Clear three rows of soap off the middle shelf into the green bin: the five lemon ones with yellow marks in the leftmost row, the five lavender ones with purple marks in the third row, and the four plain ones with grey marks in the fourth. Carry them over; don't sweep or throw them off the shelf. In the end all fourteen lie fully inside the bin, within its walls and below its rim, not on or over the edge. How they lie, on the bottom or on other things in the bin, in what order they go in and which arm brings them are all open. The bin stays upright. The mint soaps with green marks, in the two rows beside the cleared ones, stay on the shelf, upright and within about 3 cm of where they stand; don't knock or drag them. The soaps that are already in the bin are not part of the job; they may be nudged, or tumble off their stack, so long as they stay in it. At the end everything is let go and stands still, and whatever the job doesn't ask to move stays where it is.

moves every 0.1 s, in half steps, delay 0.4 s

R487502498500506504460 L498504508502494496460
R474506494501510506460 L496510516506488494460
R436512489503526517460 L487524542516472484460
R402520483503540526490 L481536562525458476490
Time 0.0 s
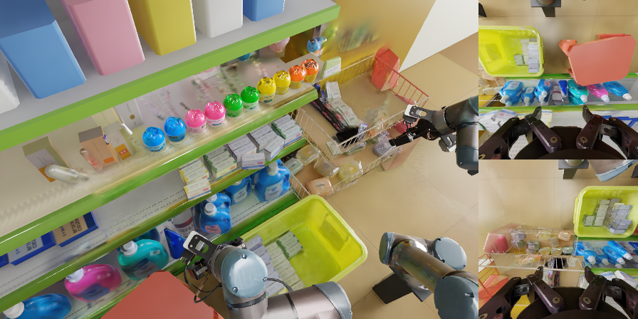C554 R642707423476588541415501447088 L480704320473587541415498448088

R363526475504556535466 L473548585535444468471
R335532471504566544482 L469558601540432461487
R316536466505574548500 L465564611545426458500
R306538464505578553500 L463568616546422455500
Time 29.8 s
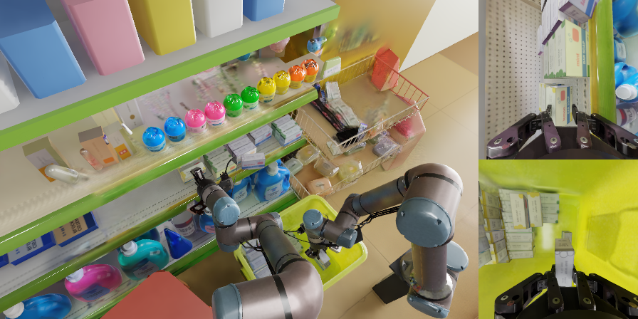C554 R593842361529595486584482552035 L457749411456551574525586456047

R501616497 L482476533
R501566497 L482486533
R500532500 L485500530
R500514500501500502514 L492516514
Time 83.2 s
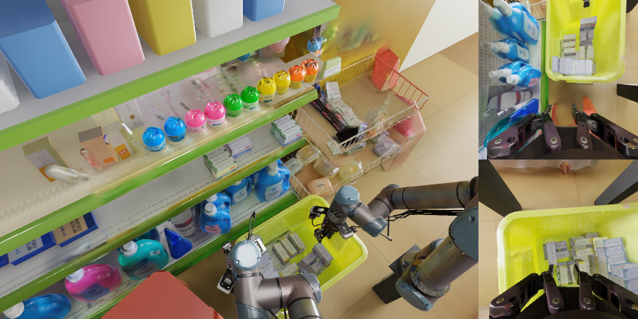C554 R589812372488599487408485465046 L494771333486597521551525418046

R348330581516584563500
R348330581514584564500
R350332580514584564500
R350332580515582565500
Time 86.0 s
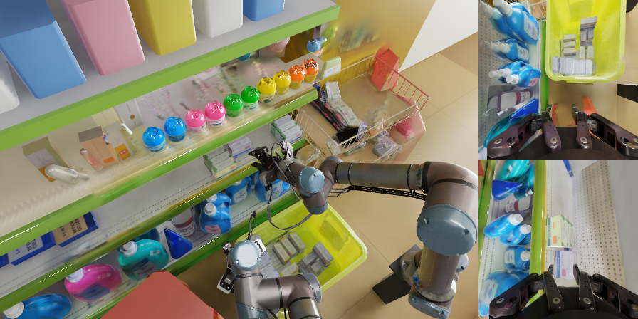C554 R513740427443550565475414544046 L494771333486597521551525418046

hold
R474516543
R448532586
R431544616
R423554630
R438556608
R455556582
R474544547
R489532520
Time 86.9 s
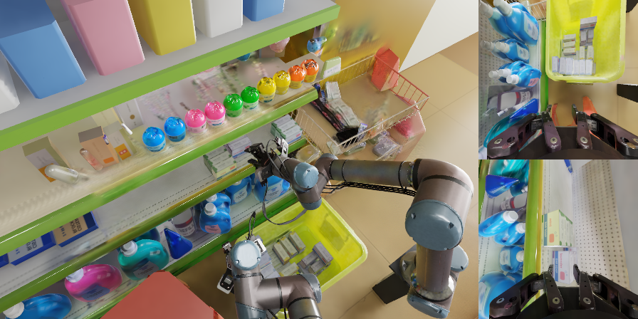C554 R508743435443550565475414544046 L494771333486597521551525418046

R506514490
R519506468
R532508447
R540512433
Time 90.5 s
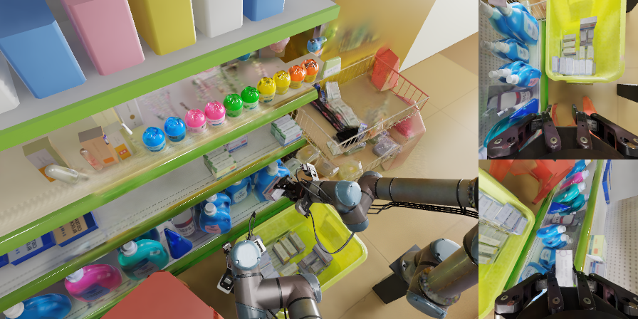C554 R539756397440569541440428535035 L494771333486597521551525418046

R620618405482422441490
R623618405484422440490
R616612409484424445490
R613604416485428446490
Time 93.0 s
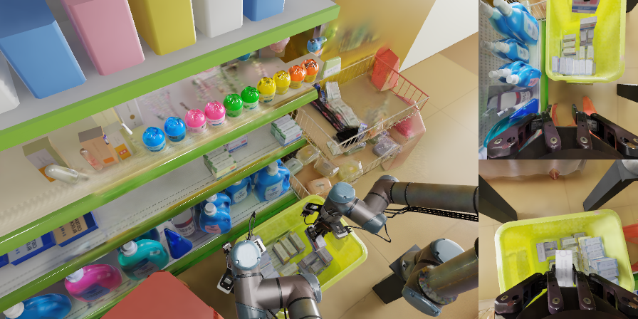C554 R580799365492599488407488464035 L494771333486597521551525418046

R525722483497486488490
R516720491499492494490
R510666494
R507612496
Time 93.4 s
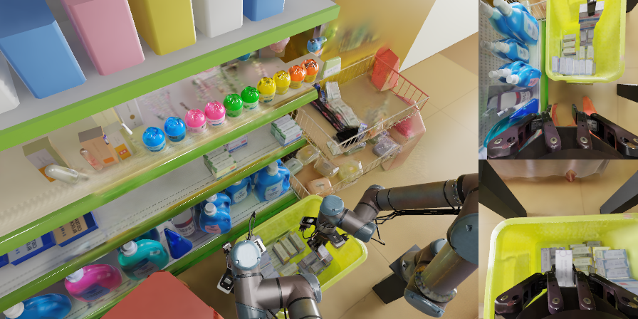C554 R586819361505599486412497452034 L494771333486597521551525418046

R503564498
R502532499
R500514500502500499514
R499504503502500499512
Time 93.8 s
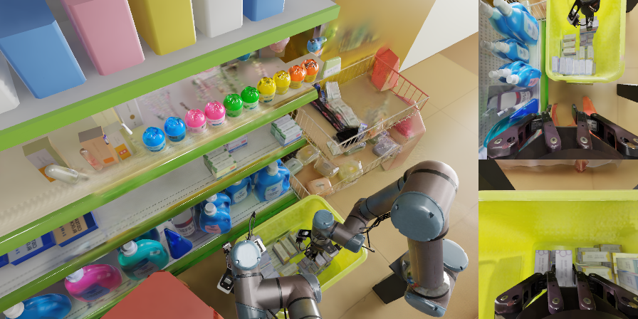C554 R588844360509598485414500448034 L494771333486597521551525418046

R499482503502500499512
R499464503500500500512
R498418501500500500512
R498376501
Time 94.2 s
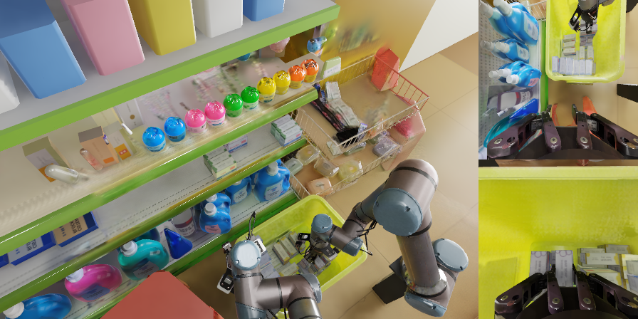C554 R589850359510598485415500448034 L494771333486597521551525418046

R489332509501508506500
R479300515503514512500
R455288533505532525500
R434284550509546536500
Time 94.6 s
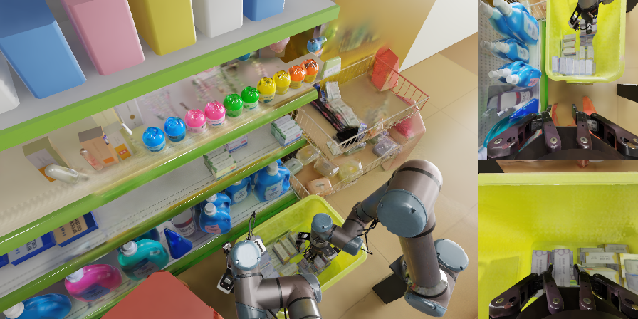C554 R588847360510598486415501448047 L494771333486597521551525418046

R413298565511560547500
R399312577512568553500
R390324585514574559500
R384330591515576561500
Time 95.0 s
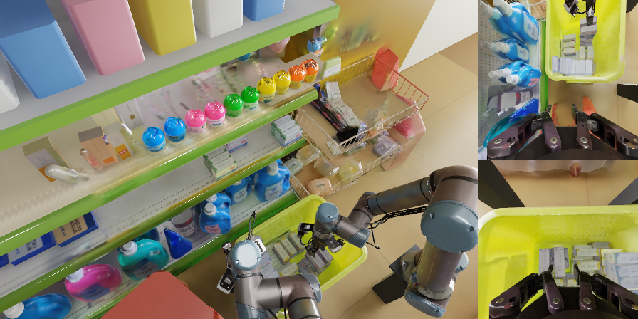C554 R585825362504599487412497453047 L494771333486597521551525418046

R382334592516578563500
R380334593516580563500
R380336593516580563500
R380336593514580564500
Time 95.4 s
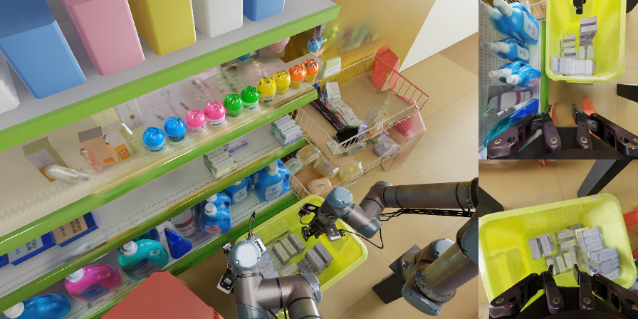C554 R573803371481598494405480477047 L494771333486597521551525418046

R382336592514578564500
R382336592515578565500
R384338591515578565500
R382336592515580565500
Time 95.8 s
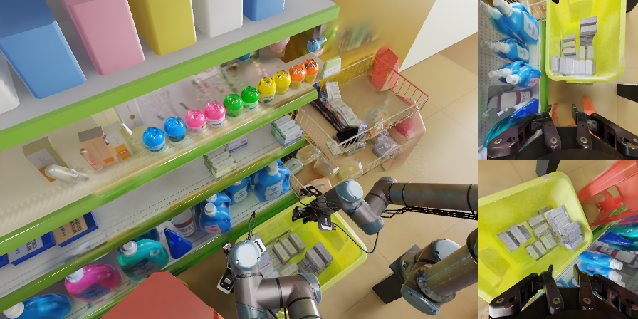C554 R559784382457590511410456506047 L494771333486597521551525418046

R377342603516578563500
R373346615515574561500
R369368636511564551500
R365390654509552543500
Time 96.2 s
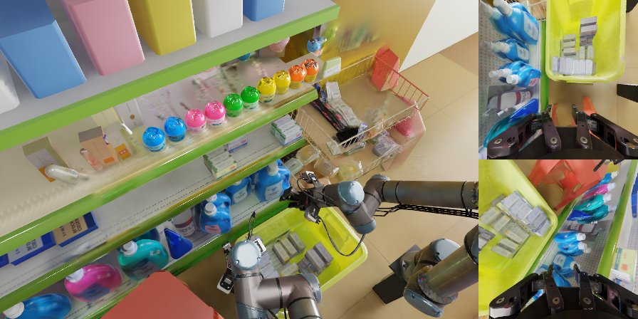C554 R544766394443575534431434529046 L494771333486597521551525418046

R372422662506536531500
R380448664504522519500
R406468638502512511500
R431482612500506504500
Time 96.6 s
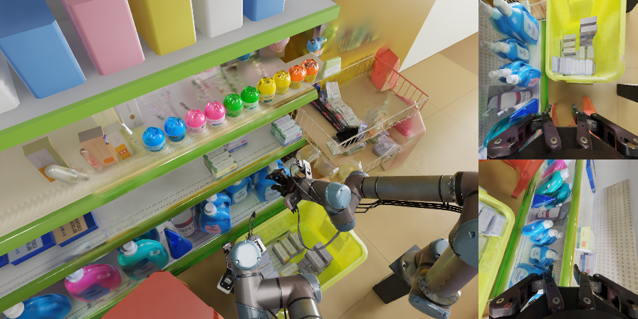C554 R528748408441557556460418542046 L494771333486597521551525418046

R457488573
R477490544
R488492523
R497492511
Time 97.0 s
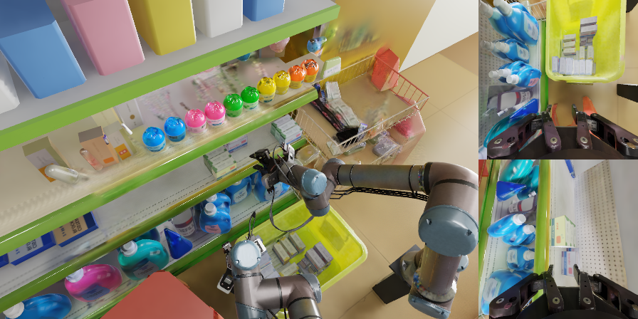C554 R513742427442550564474414544046 L494771333486597521551525418046

R500494504
R503494501
R503496498
R502496496
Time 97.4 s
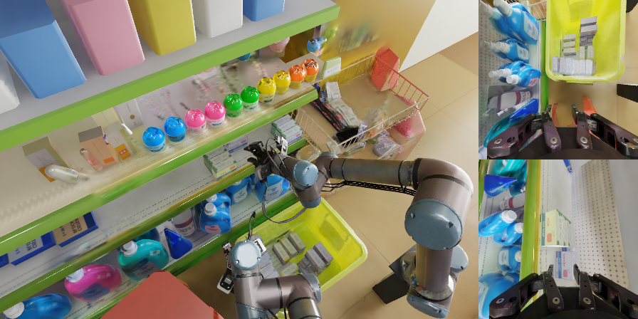C554 R509741434442550565475414544046 L494771333486597521551525418046

R502496496
R502500496
R502502496
hold
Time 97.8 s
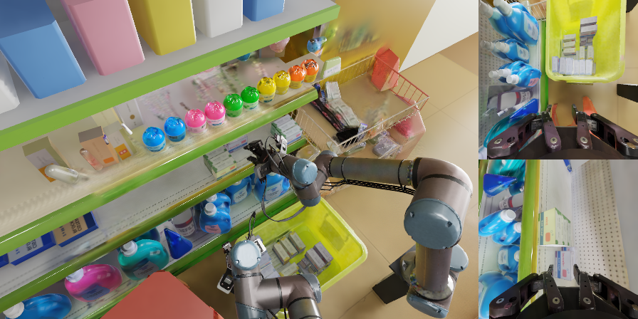C554 R509741435443550565475414544046 L494771333486597521551525418046

hold
hold
hold
hold
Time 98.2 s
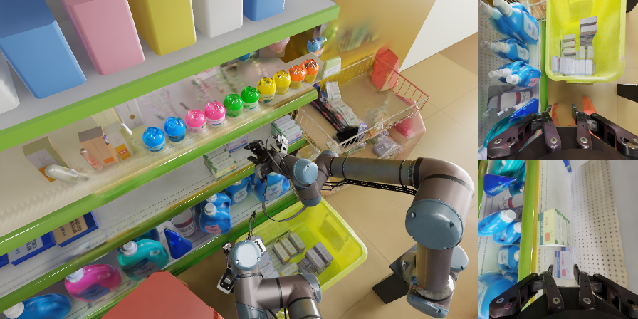C554 R509740435443550565475414544046 L494771333486597521551525418046

hold
R472516544
R446530587
R431546616
R424556632
R439558610
R455556582
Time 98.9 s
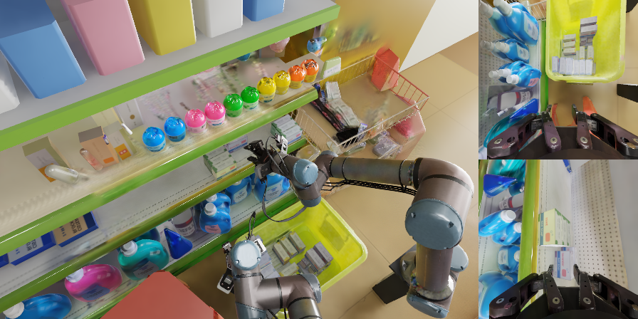C554 R508741435442550565475414544046 L494771333486597521551525418046

R474544547
R490532522
R507514492
R521504469
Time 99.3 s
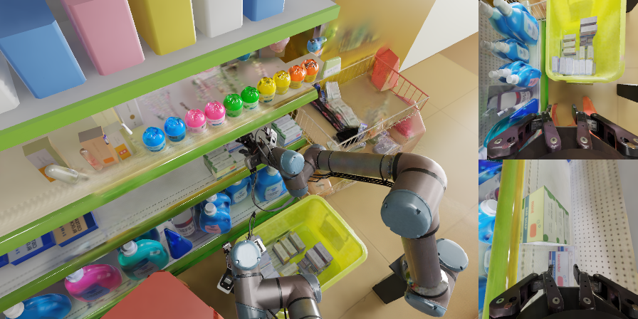C554 R500746449442550565475414544046 L494771333486597521551525418046

R533508449
R540512433
R535510440
R529506451
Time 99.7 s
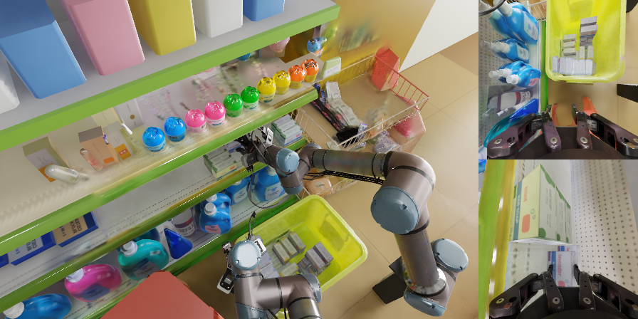C554 R498749453442549565475414544047 L494771333486597521551525418046

R515494478
R501482502
R489474520
R482474533
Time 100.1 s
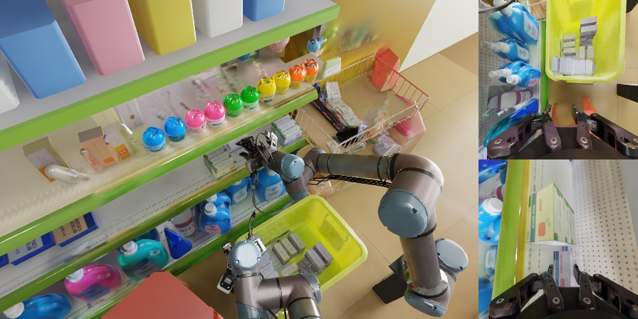C554 R502750446442549565475414544047 L494771333486597521551525418046

R482484533
R486500531
R493516516
R501526502
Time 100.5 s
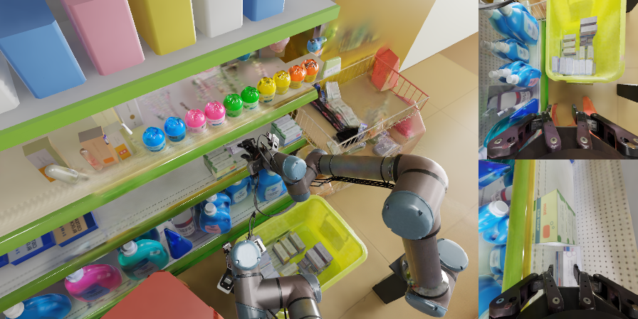C554 R503749445443550565475414544047 L494771333486597521551525418046

R506528494500500500460
R508528491500500500460
R507522492500500500460
R504514495
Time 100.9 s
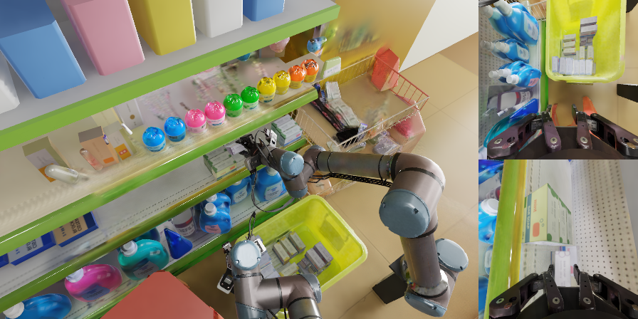C554 R501748448442550565475414544047 L494771333486597521551525418046

R505494493500500500462
R507478489500500500465
R528456453500500500465
R547432422500500500465
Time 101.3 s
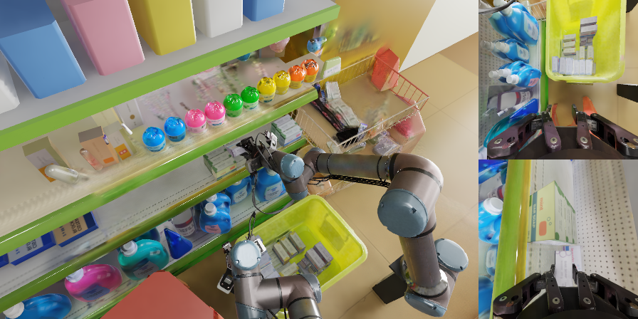C554 R501750447442550565475414544037 L494771333486597521551525418046

R576440380
R598452346
R612472322499498498490
R623488309500494496490
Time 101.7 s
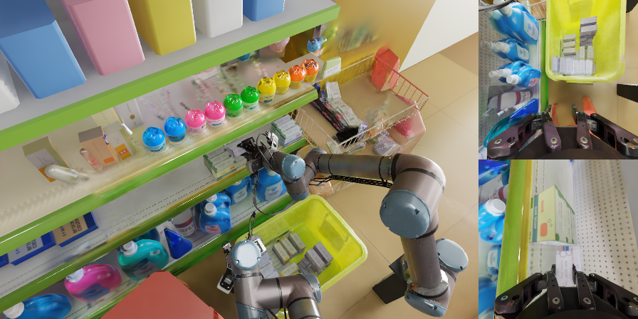C554 R503748445442550565475414544035 L494771333486597521551525418046

R623520306496478481490
R622548307493462472490
R609578326489446458490
R598600339487434450490
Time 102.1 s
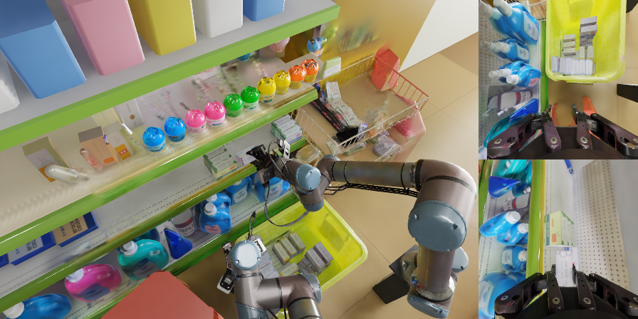C554 R513742428442550565475414544035 L494771333486597521551525418046

R589614354486426444490
R586622365484422440490
R582624369484418440490
R581626372483418438490
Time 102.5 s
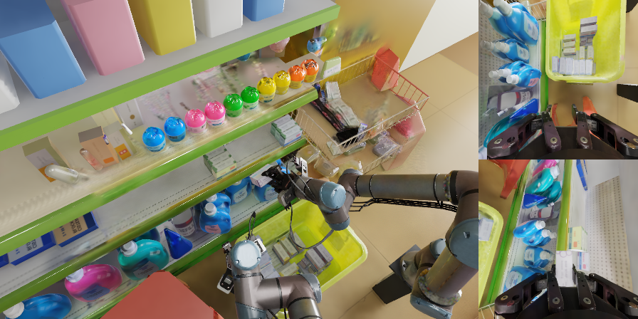C554 R527747405440558555460418542035 L494771333486597521551525418046

R581626372483418438490
R581626372483418438490
R582624374483418438490
R582624374483418438490
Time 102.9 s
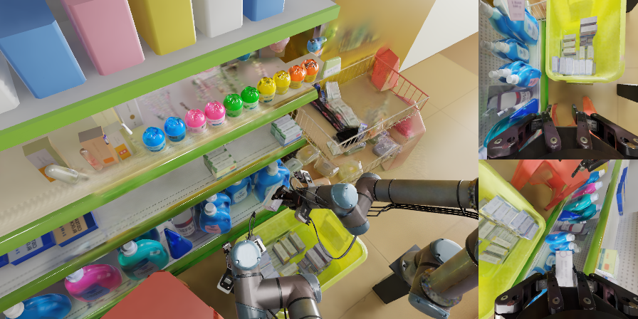C554 R537761389443575532430435528035 L494771333486597521551525418046

R578618379484420440490
R574612385484424445490
R560590408487438454490
R548572428491450464490
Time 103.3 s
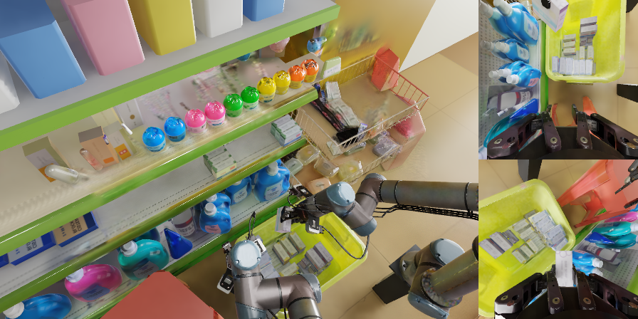C554 R547777373458590509410457504035 L494771333486597521551525418046

R532546451493468476490
R519528473496480486490
R510514485498490492490
R505506493498496497490
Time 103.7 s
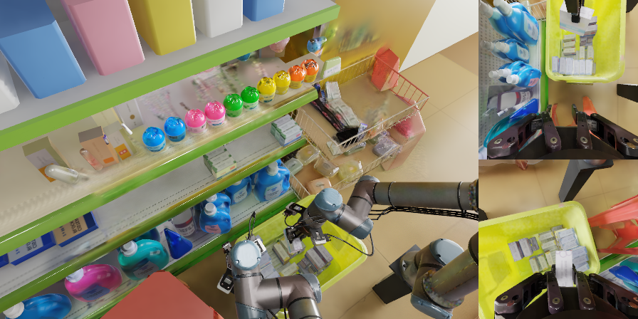C554 R555790360480598493405479477035 L494771333486597521551525418046

R501502497
hold
hold
hold
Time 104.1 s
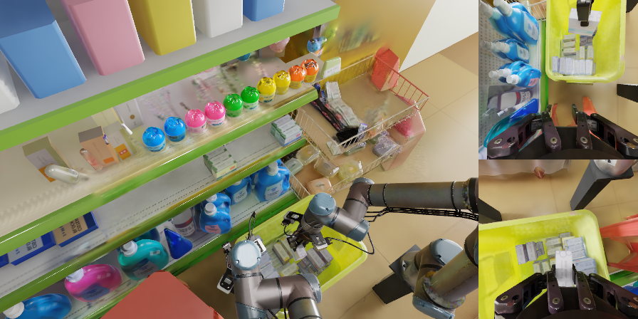C554 R558795355488599490407485468035 L494771333486597521551525418046

hold
hold
R504514495499496498490
R508528491500492496490
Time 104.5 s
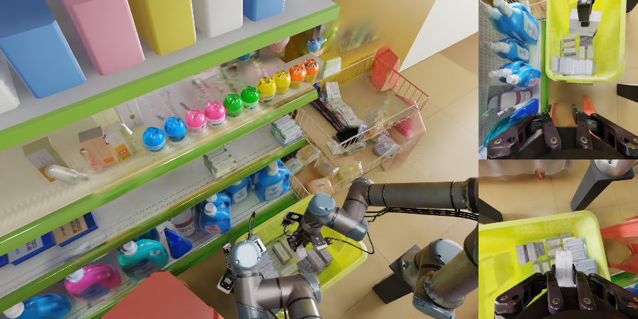C554 R558795355489599489407486467035 L494771333486597521551525418046

R517570474497482490490
R527608459495474484490
R534652450493468481490
R538684446492464479490
R533708453494470482490
R527720463495478487490
R520722475497486490490
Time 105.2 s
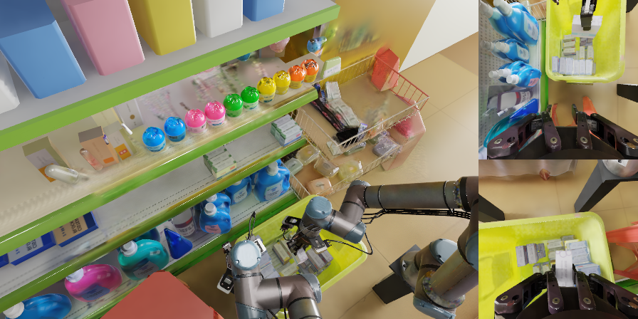C554 R560802353493599487408488462035 L494771333486597521551525418046

R514722485499492494490
R510668490
R508614493
R505564497
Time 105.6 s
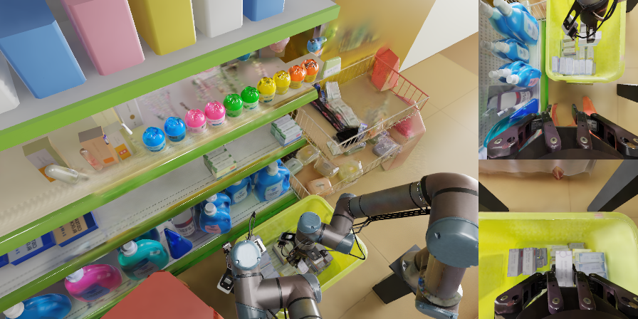C554 R563825347502599484413494451035 L494771333486597521551525418046

R502532499
R502514499500500500514
R500504500500500500511
R500482500500500500511
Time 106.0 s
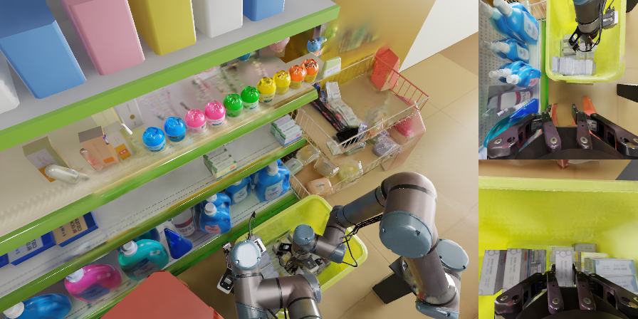C554 R564847346505599484414495449035 L494771333486597521551525418046

R500462500500500500511
R498412501500500500512
R498368501
R491322512502508508500
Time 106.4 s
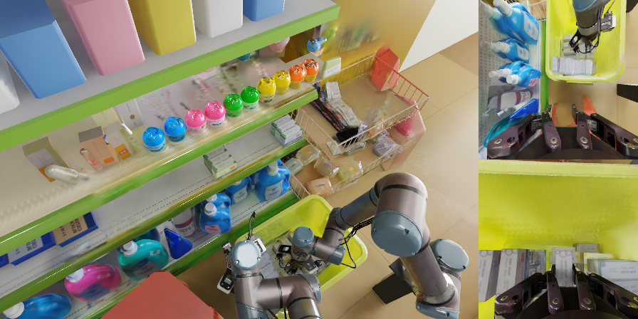C554 R565850346505599484414496448035 L494771333486597521551525418046

R485290525504516514500
R467280551504534528500
R453278574506550538500
R438292596507564549500
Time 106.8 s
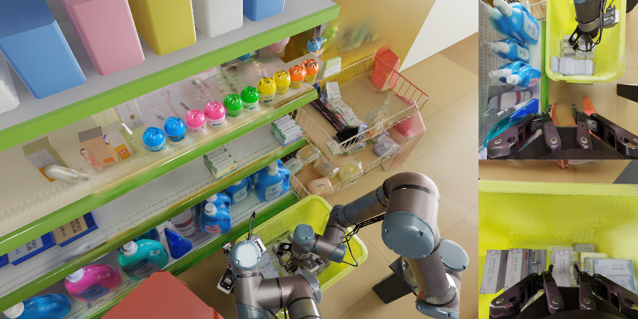C554 R564842346505599484414496448046 L494771333486597521551525418046

R428304611510572557500
R421314620512578560500
R418318626511582563500
R419322628512582565500
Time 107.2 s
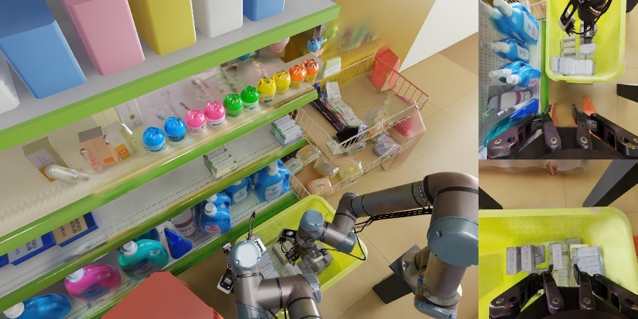C554 R560817351493599486410488459046 L494771333486597521551525418046

R417322629512582565500
R418322631513582566500
R420322629513584566500
R418320631511584567500
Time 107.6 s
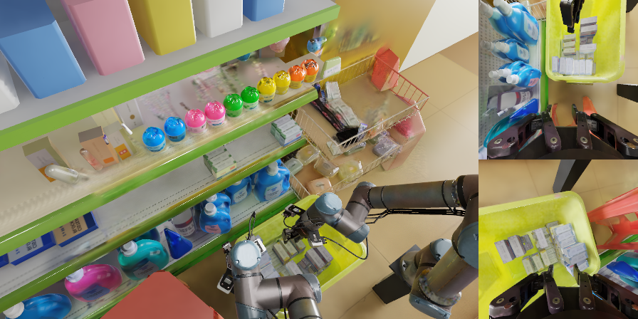C554 R550795365467594497407467487046 L494771333486597521551525418046

R418320631511584567500
R414326638510582566500
R410330644512580565500
R400350662510570557500
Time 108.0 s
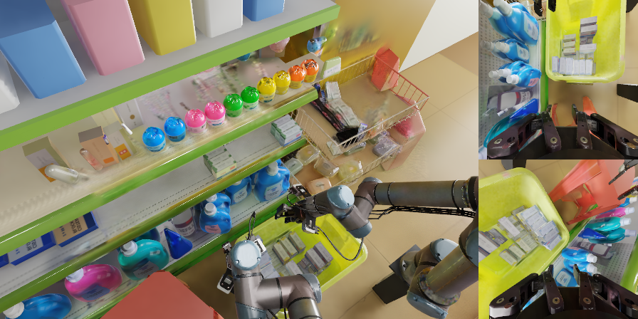C554 R540775381445582518420443515046 L494771333486597521551525418046

R391370674507560549500
R383406688507542535500
R377434698504528523500
R380460696504516514500
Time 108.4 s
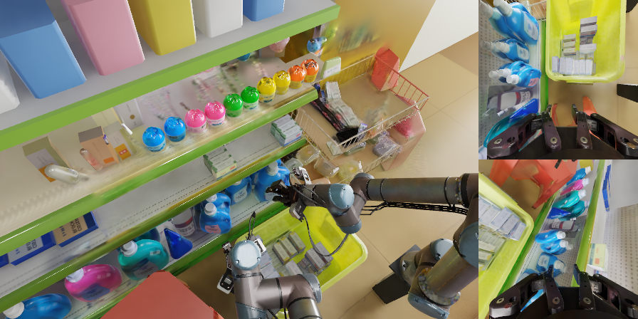C554 R529755398436564543447423535046 L494771333486597521551525418046

R385476692501508506500
R408486657
R429490624
R455492582
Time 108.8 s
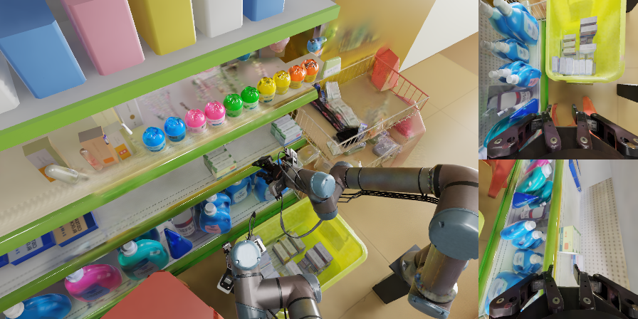C554 R515743420436551558468415541046 L494771333486597521551525418046

R475494549
R487494526
R495494512
R499494505
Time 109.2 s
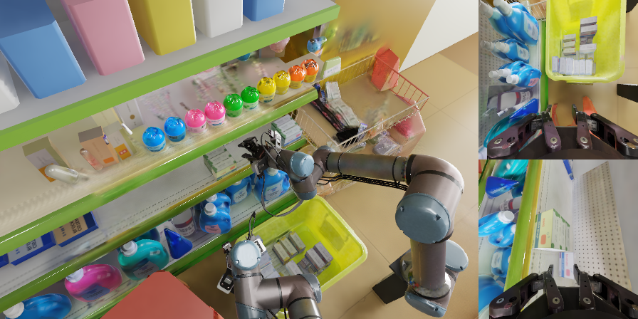C554 R502741440437550559471414541046 L494771333486597521551525418046

R502492503
R503494501
R503494501
R502494499
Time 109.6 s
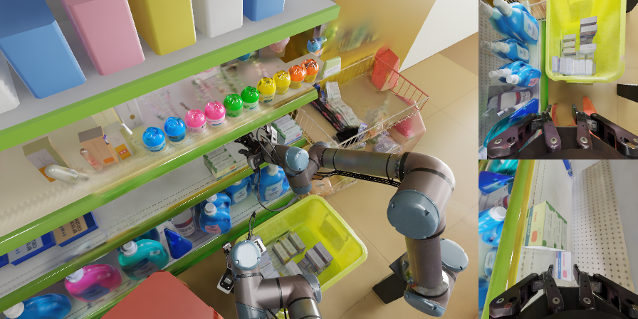C554 R500741444437550559471414541046 L494771333486597521551525418046

R502494499
R502496499
hold
hold
